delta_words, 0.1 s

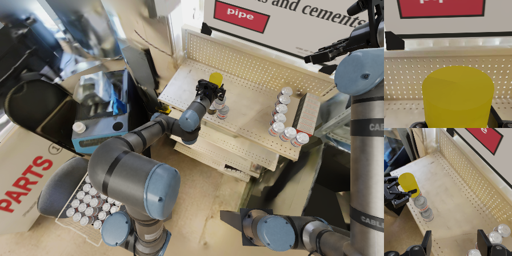R 368 410 421, -29 82 49, 87 0 50, 58. L 107 710 554, 44 32 84, 89 0 -46, 61. Camera 979, -2 91 40, 100 2 0

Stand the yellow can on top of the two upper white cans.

R right 0 tipaway 0 open 1 L right 2 down 2 away 1 tipaway 0 close 40
